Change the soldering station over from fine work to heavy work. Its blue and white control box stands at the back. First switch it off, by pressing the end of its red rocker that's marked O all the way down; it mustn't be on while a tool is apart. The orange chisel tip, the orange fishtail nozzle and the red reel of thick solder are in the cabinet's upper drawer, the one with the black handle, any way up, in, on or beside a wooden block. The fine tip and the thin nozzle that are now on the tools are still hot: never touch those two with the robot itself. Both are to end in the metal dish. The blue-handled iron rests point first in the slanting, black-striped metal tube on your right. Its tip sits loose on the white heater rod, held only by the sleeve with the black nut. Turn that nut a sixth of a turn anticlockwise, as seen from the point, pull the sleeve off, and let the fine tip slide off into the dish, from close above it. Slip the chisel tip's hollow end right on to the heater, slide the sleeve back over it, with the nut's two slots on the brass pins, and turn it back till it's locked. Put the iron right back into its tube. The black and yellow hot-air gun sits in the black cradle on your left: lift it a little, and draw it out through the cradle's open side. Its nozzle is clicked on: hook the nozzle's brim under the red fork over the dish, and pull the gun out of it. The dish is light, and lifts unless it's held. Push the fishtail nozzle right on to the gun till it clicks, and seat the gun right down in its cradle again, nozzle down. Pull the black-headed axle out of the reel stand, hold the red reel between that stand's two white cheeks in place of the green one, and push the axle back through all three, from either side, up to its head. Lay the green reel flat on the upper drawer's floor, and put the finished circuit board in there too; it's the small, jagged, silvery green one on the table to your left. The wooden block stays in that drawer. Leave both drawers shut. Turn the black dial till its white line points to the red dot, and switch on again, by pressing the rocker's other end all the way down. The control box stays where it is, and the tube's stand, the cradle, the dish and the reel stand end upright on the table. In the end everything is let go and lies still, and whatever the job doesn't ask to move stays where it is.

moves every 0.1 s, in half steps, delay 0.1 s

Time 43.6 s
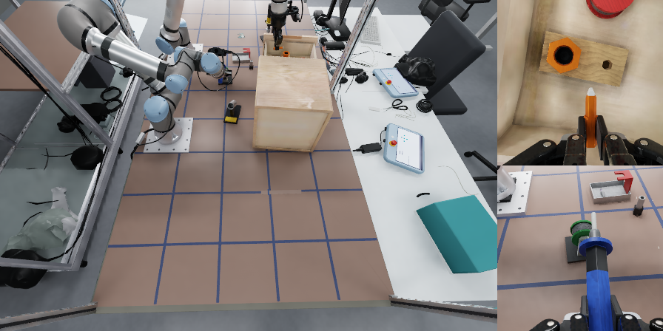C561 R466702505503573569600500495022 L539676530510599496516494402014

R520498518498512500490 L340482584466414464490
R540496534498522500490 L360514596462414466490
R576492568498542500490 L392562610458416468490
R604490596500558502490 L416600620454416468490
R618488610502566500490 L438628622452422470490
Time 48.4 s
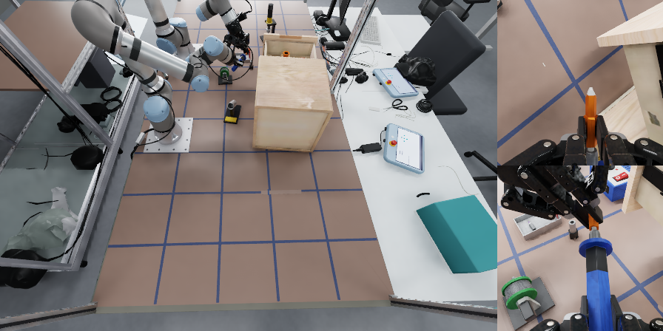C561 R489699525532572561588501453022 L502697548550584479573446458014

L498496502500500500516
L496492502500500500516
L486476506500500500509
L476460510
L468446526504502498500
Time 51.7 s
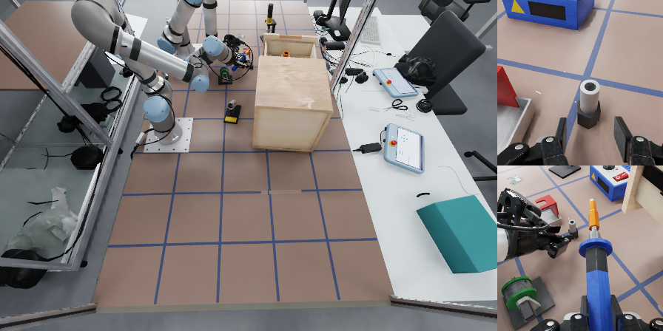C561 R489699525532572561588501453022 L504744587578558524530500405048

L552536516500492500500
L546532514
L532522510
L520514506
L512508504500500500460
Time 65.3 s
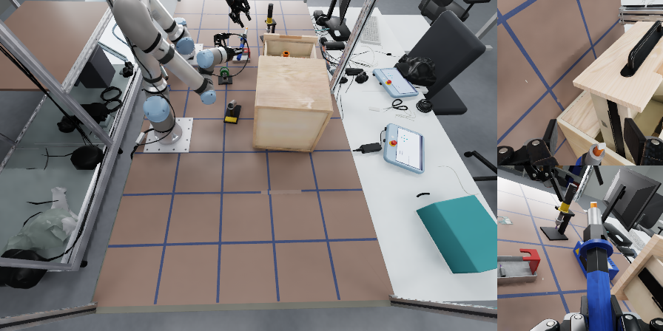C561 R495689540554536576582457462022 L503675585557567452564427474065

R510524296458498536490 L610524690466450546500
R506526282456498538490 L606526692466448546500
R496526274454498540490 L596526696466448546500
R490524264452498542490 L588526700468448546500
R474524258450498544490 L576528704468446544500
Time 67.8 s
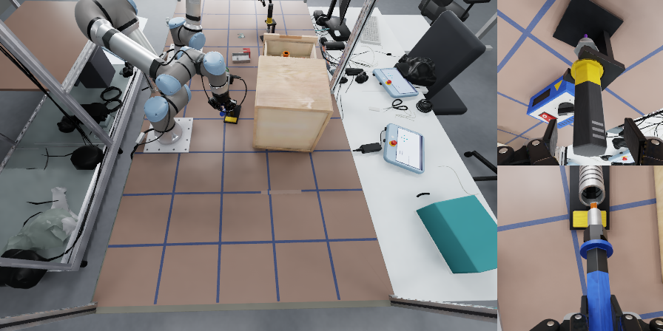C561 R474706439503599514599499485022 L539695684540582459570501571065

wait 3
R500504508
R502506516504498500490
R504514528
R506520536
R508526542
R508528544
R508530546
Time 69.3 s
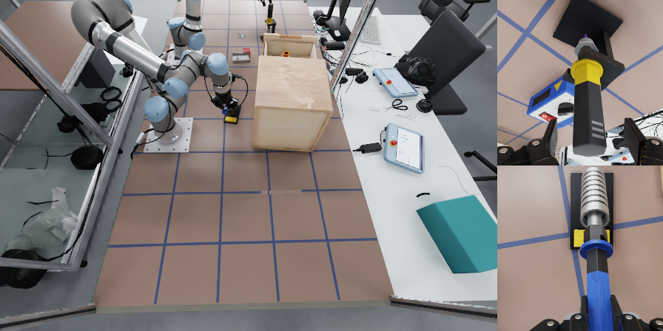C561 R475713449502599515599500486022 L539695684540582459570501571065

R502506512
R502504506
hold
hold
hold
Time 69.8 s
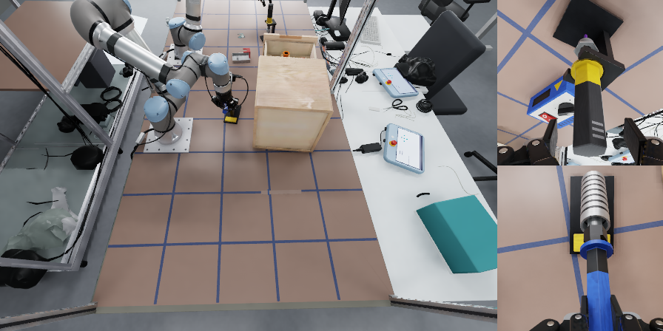C561 R476714451502599515599500486022 L539695684540582459570501571065

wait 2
R500500502 L504510496
L510520490
R500502506 L518536482
R502506510 L526552472
R502510514 L530562468500498498500
R502512518 L532566466
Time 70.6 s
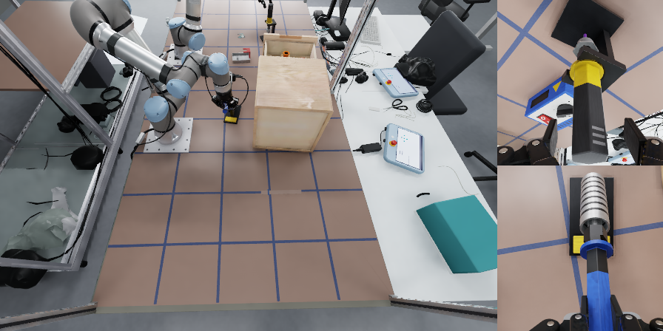C561 R476714451502599515599500486022 L540698682541582460570500571065

R504516522 L528558470
R504518526 L522548476
R504520528 L516534482
R504520528 L510522488
R504518524 L506514492
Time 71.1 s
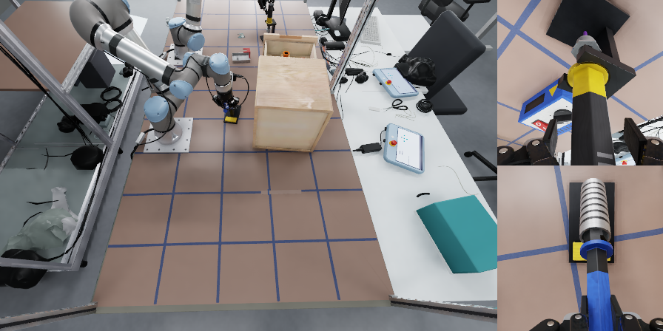C561 R476717455502599515599500486022 L544705679542582460570499572065

R504516520 L502508496
R502510514 L502506498
R502506508 L500504498
R500504504
hold
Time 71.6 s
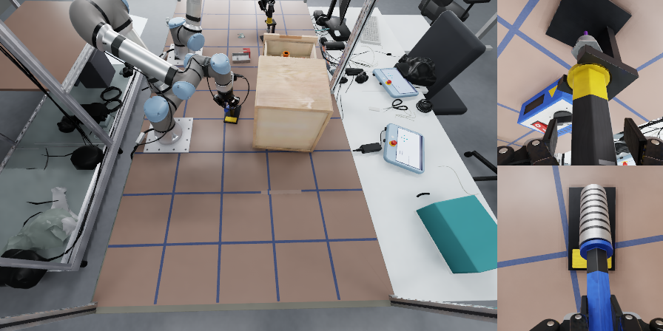C561 R477719458502599515599500486022 L545706678542582460570499572065

hold
hold
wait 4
R500500500500500500523
R500500500500500500523
R500500500500500500523
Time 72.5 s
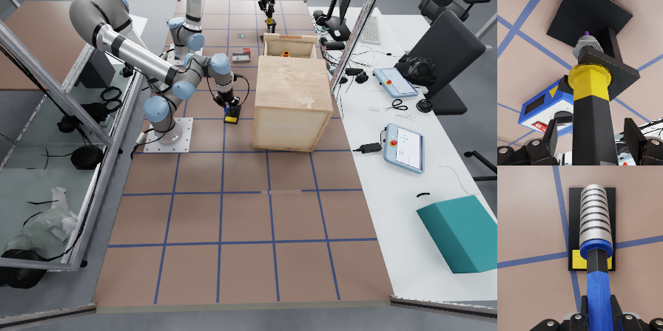C561 R477719458502599515599500486022 L545707678542582460570500572065

R500500500500500500523
R500488498500500500518 L500500500500500500460
R500476496 L500500500500500500460
R498440492 L500500500500500500460
R500406486
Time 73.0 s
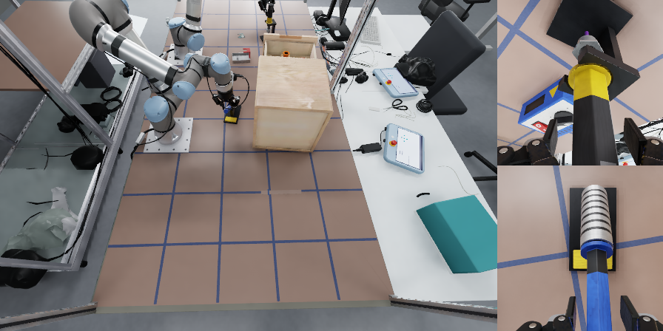C561 R476718458502599515599500486045 L545707678542582460570500572057

R508410528506498498460 L500500500500500500460
R516424570512496496460 L500500500500500500465
R524458624518494494460 L500494500500500500465
R532486666524492494490 L500486500500500500465
R536508692528492494468 L500474500
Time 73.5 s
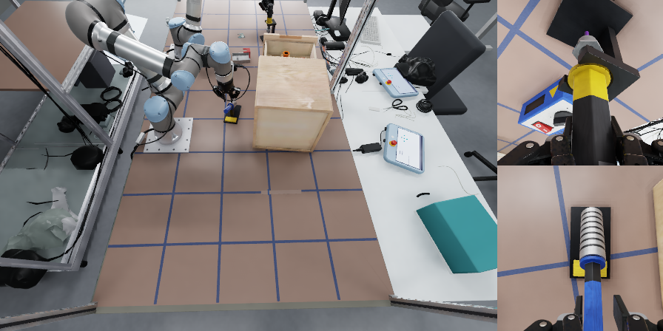C561 R478708464503598519599499487025 L545707678542582460570500572035

R540520708530492492482 L500462502
R540526716532490492495 L482466496
R540528720532490492495 L464474492
R538530722532490492500 L444482484
R538530722532490492500 L426492480
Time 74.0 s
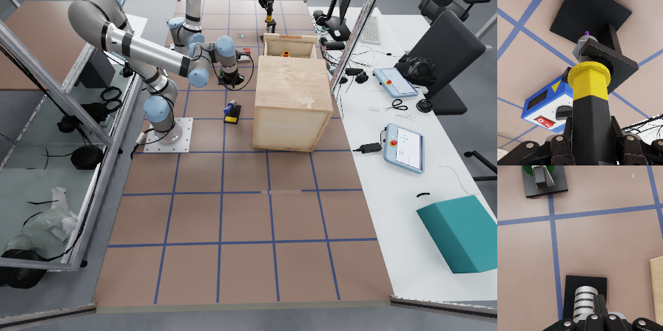C561 R484710494506594534600497492000 L543702677542582460570500572035

R540530722532492490500 L406496470500502500490
R540530722532492490500 L390498462
R540530722532492490500 L366500438500510502490
R540530722532492490500 L346500416500516502490
R538530722532492490500 L334502394500522502490
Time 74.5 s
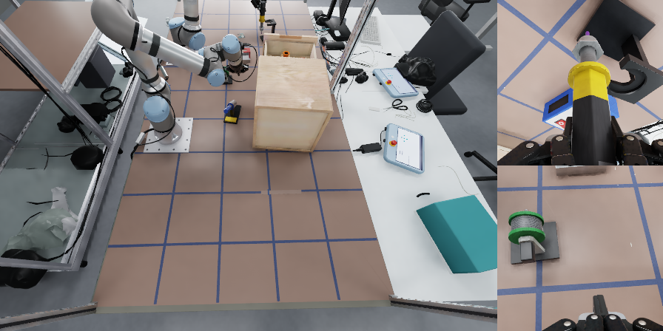C561 R491715527509587549600493495000 L528701672541582459571500571035

R538530722532492490500 L326502378500526500490
R538532722532492490500 L336502360500528500490
R538532722532492488500 L348504348500528500490
R538532722532492488500 L372504330500528500490
R538532722532492488500 L392504316500528500490
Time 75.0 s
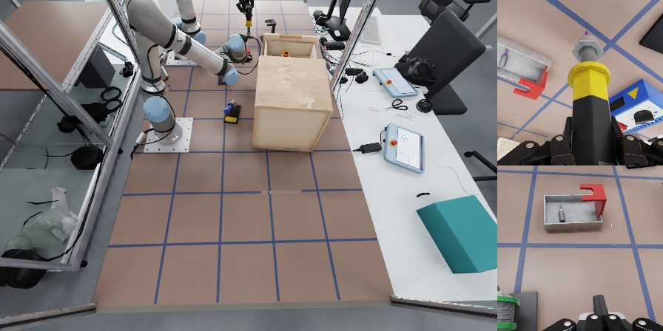C561 R497720560511577563599488497000 L504701654535582454579500561035

R538532722532492488500 L414504300500530500490
R538532722532492488500 L432502288500530500490
R536530706530494488500 L448512308500526500490
R534528690526494490500 L460522332498522500490
R526522652522496492500 L474532382498516500490
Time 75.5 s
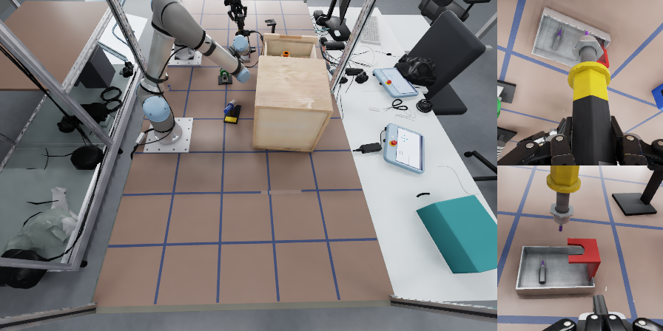C561 R503724593513565575598482499000 L491702625528582450587500549035

R520518618516496494500 L484538426500510500490
R512512576510498496500 L490530460
R506506546506498498500 L496520480
R504504524 L498512490
R502502512 L498506496
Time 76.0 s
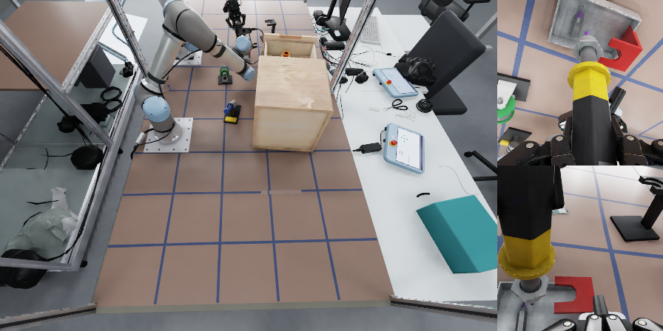C561 R506727609513558580598479499000 L489706613525582448590500544035

R502500506 L500504498
hold
hold
hold
hold
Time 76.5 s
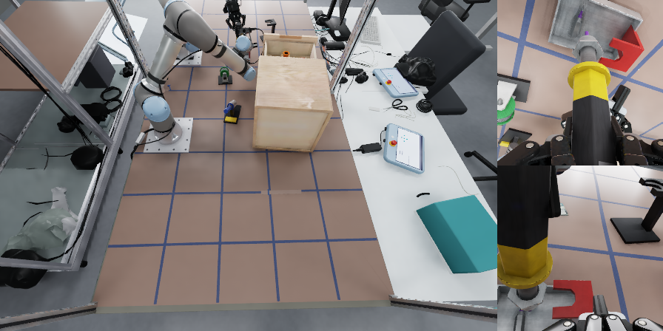C561 R506727611513558581598479499000 L489707613525582448590500544035

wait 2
R500502500 L500506500
R500504502 L500512500
R500506504 L502520500
R500508504 L502524500498500502490
R500510506 L504526500
R502510506 L506526500
R502510506 L512520500
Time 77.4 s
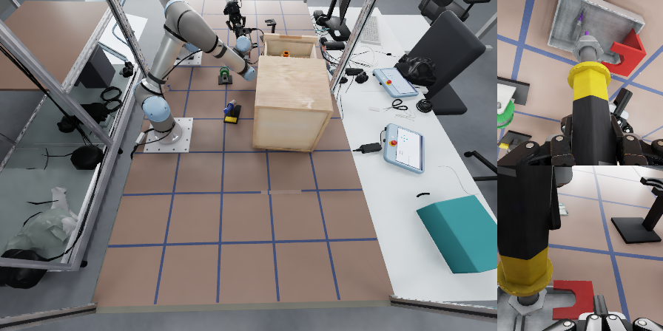C561 R506728611513558581598479499000 L489709613525582448590501544035

R502510506 L518514500
R502510506 L524508502
R502510506 L528504502
R502510506 L532500504
R502508506 L532500504
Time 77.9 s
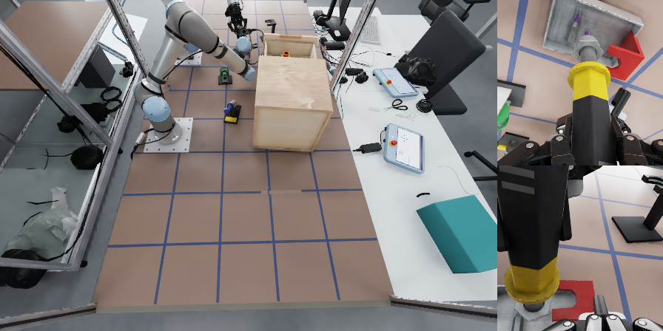C561 R506730612513558581598479499000 L491712613524582448590501544035

R502508506 L532498504
R502508504 L532498504
R502508504 L530498504
R502510504 L530498502
R502510504 L522498502
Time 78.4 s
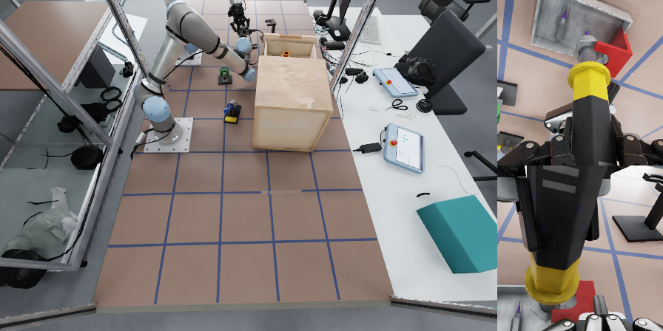C561 R506731613513558581598479499000 L496712613524582448590501544035

R502510502 L516498502
R502508502 L510498502
R502508502 L506498500
R502508500 L504496500
R502508500
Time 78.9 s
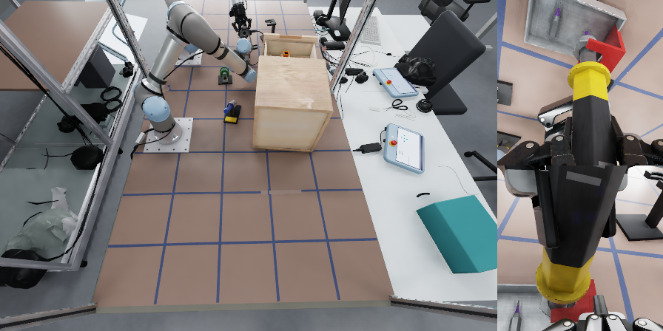C561 R507732613513558581598479499000 L498712614524582448590501544035

R500508500
R500508500
R500508500
R500508500
R500508500
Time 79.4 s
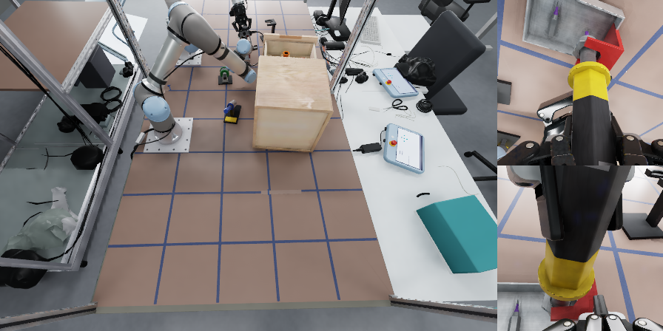C561 R507733613513558581598479499000 L499712614524582448590501544035

R500506500
R500506500
R500506498
R500506498
R500506498
R500506498
R500506498
R500506498 L500496500
R500506498 L500492500
R500506498 L500484500
R500506498 L500476502
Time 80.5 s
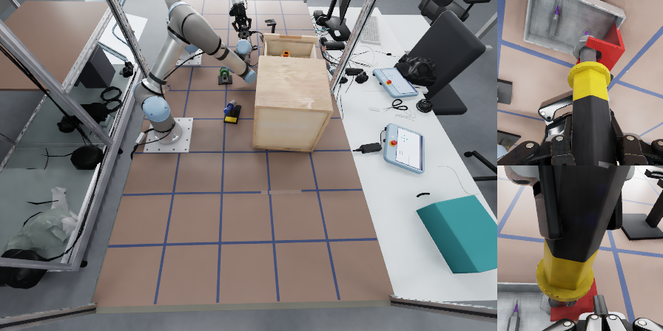C561 R507733613513557581598479499000 L498711613524582447590501544035

R500506498 L500466502
R500506498 L502458502
R500506498 L502456502
R500506498 L502456500
R500492492 L500456500
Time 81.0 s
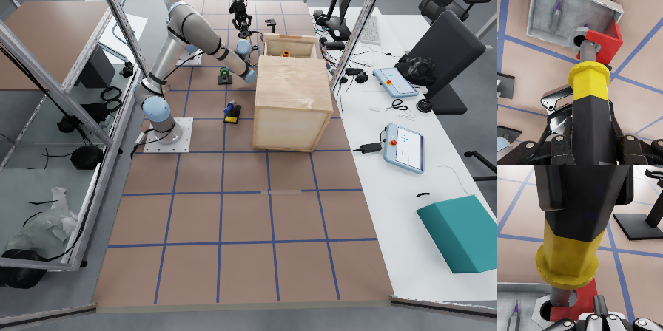C561 R507733613513557581598479499000 L498707614524582447590501544035

R498478486 L500458500
R484448446496502502500 L508448490
R472418406492502502500 L518438480
R444422364482500504540 L538410452
R420436334470498508540 L556386428
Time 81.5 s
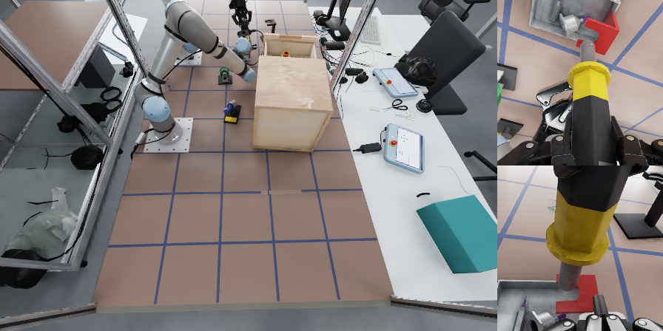C561 R505729608513559580598480499000 L499700613524582448590501544035

R400460316462498510540 L572364406500502500490
R388478304454496512540 L582350392
R380494300452496514529 L588344384
R376504298450496514514 L590338380500504500490
R374518296450496516500 L592336376
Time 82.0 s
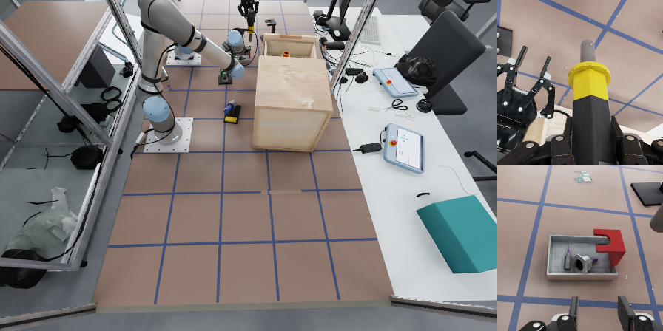C561 R491722582508574567599485504040 L510680600524582448590501543035

R374528296450496516500 L592336376
R382532308452498514500 L592336376
R390536320454498512500 L592336376500504500490
R412530356464498510500 L592340376
R432524388472498508500 L592342374
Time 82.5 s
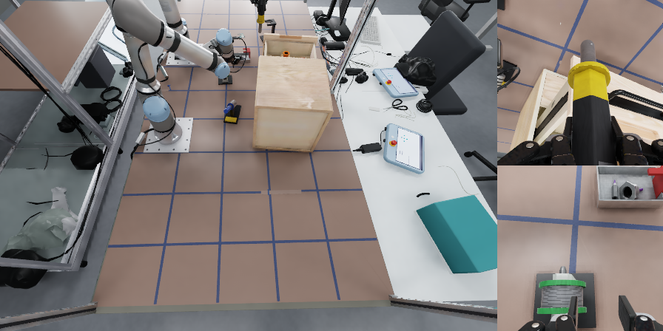C561 R473726553501589546600494508042 L524655582523582447591501542035

R456516426482498504500 L594366372
R474510454488500502500 L596388368500504500490
R486504474494500502500 L600430362
R494502486 L604468358
R498500492 L610514352
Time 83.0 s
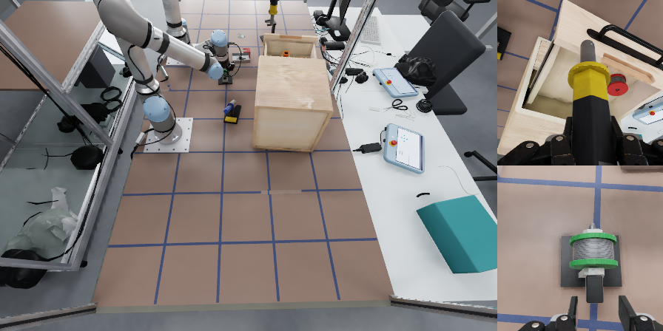C561 R466728542499593538600498509042 L538637563522582447592501540035

R500500496 L614548348500502500490
R500500496 L606574358
L596590370500502500490
L570596404
L546596436
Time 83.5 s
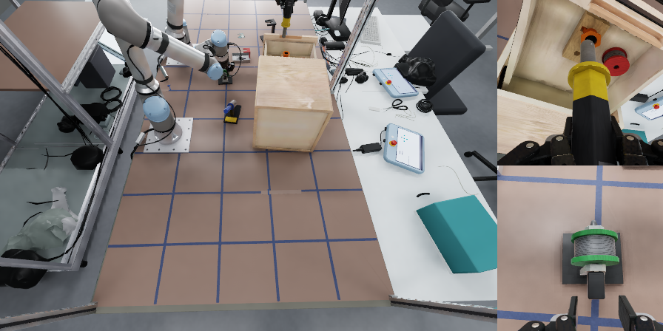C561 R466728541498593537600498509042 L554643542522582447592501539035

L526582464
L512570480
L506548490
L504530494
L502518496
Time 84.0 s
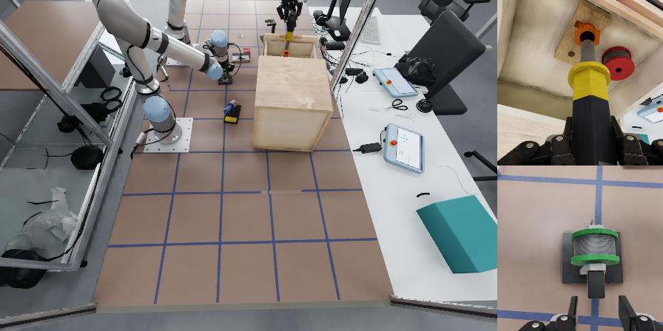C561 R466728541498593537600498509042 L558654536522582447592501539035

L502510498
L500506498
L500504498
hold
hold
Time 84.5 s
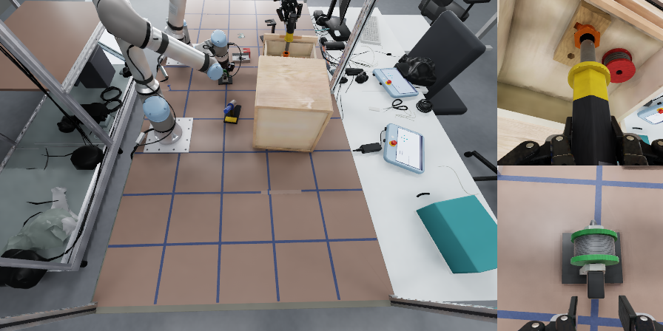C561 R466728541498593537600498509042 L558656536521582447592501539035

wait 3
L500504502498500500490
L500508502
L500514502
L500516502496500498490
L500518502
L500518502
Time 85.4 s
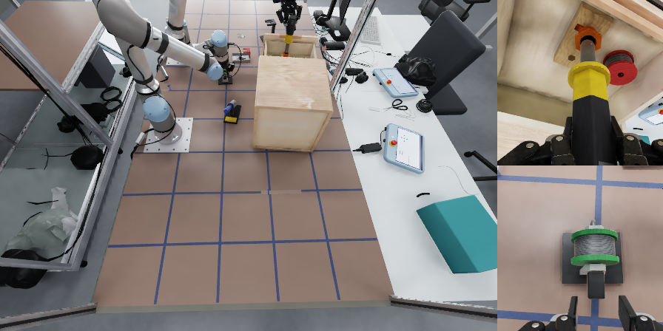C561 R466728541498593537600498509042 L558658535521581446592502539035

L500518502
L500518502
L500516502
L500516502
L500512502
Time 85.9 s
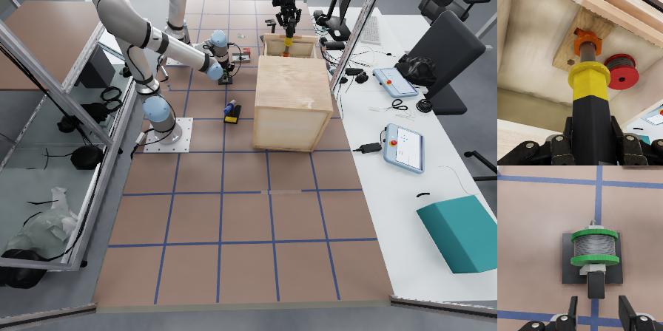C561 R466728541498593537600498509042 L558661535522581445592501539035

L500512502
L500510502
L500508502
L500508502
L500508502
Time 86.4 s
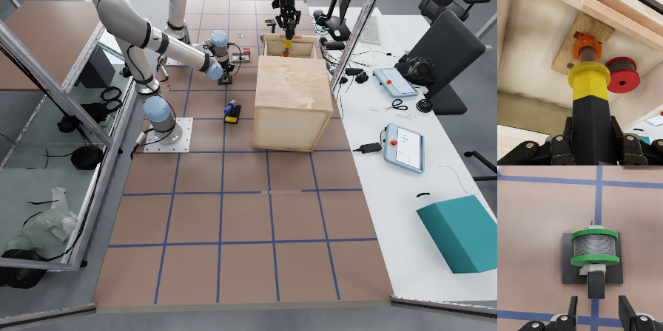C561 R466728541498593537600498509042 L558663535522581445592501539035

L500506500
L498506502
L500500500
hold
hold
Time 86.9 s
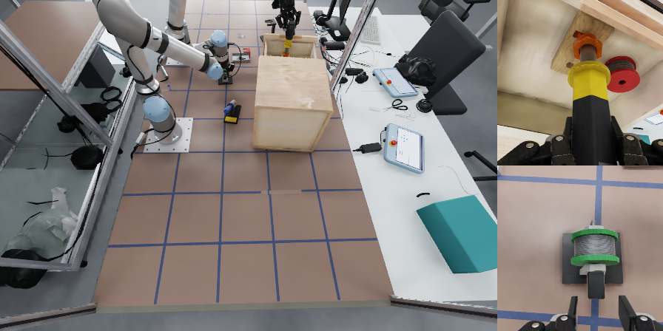C561 R466728541498593537600498509042 L558664535522580445592501539035

hold
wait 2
L500490500
L500482500
L500466500
L500450500
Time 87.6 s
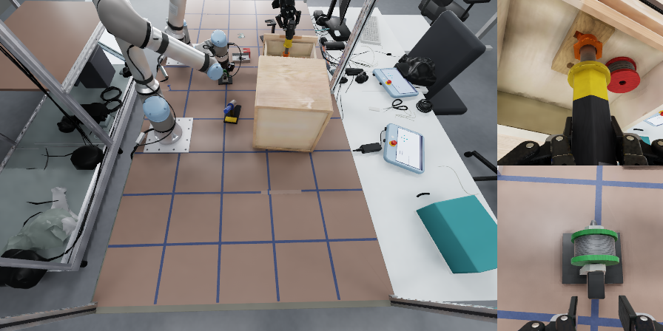C561 R466728541498593537600498509042 L558663535522581445592501539035

L500432500
L500418500
L500420500
L500428500
L500450500
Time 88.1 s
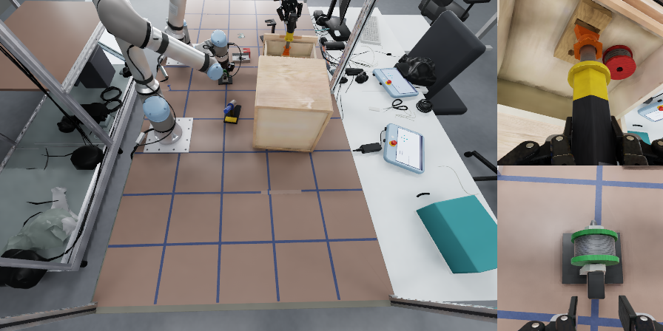C561 R466728541498593537600498509042 L558654535522581445592502539035

L500468500
L500482500
L500490500
L500494500
hold
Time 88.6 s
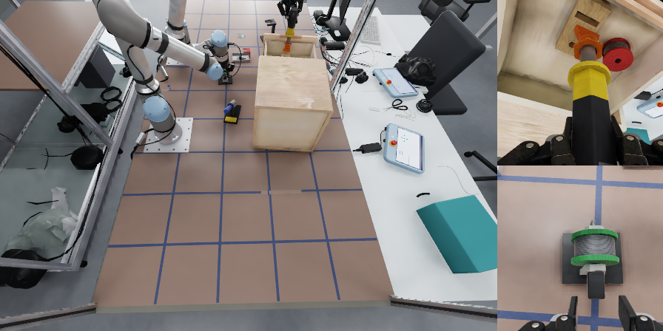C561 R466728541498593537600498509042 L558649535522581445592501539035

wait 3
L500466502
L500432506
L488398542
L480378578
L470384618
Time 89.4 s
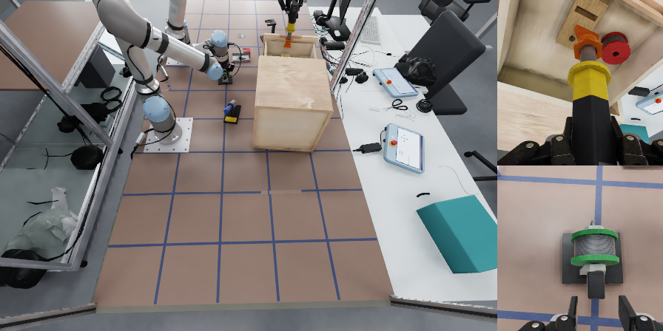C561 R466728541498593537600498509042 L558642537522581445592501539035

L460392646
L454438664
L452482674
L450534678
L450574682
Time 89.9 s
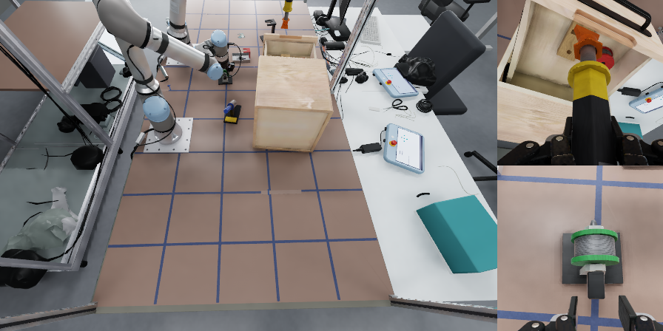C561 R466728541498593537600498509042 L553629558522581445592501539035

L450600682500502500490
L448614684
L448622684
L448626684
L448626684
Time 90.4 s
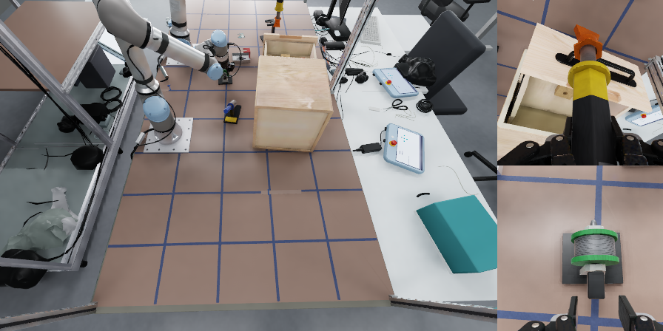C561 R466728541498593537600498509042 L546643586522581445593501538035

L450628682
L450628682
L450628682
L448628682
L448628684
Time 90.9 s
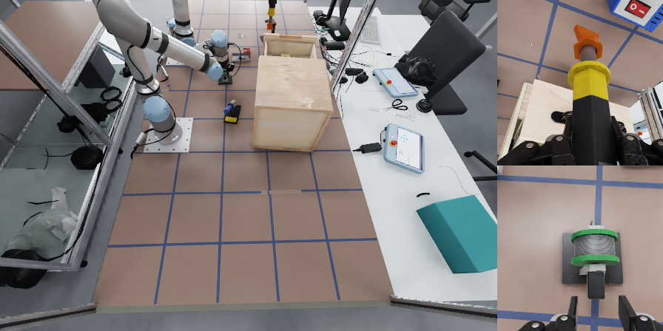C561 R466728541498593537600498509042 L539662613522581445593501538035

L448628684
L448628684
L448630684500502500490
L448630684
L448630684
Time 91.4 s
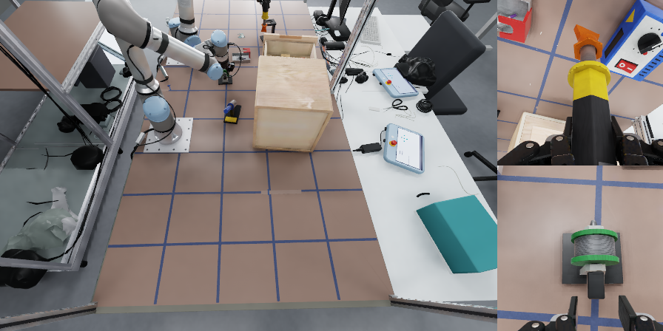C561 R466728541498593537600498509042 L531681641522581445593500538035

L448630684
L468612662
L488594640
L510566598
L526540568
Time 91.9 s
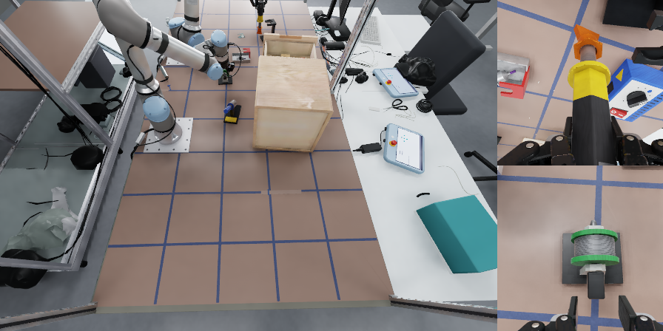C561 R466728541498593537600498509042 L526698666522581445593500537035

L524522540
L518512522
L510506512
L504504506
hold
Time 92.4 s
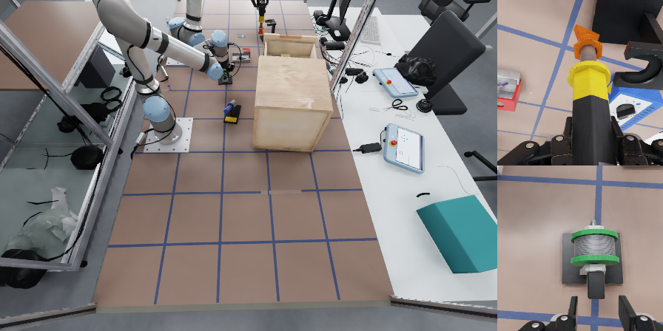C561 R466728541498593537600498509042 L529702673522581445593500537035

hold
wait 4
R500514506 L512496502
R500526510500500498500 L526494508
R500546518500498496500 L546492512
R498562524 L562494516
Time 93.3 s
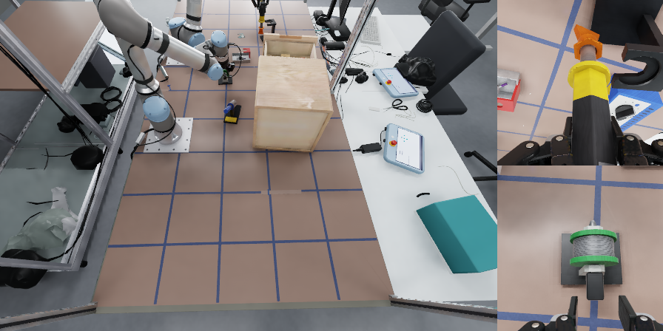C561 R466729542499593537600498509042 L530702673521581445593501537035

R498562524 L572496518
R498558522 L578498520
R498542516 L568506518
R498528510 L560512516
R498516506500500500460 L542520510
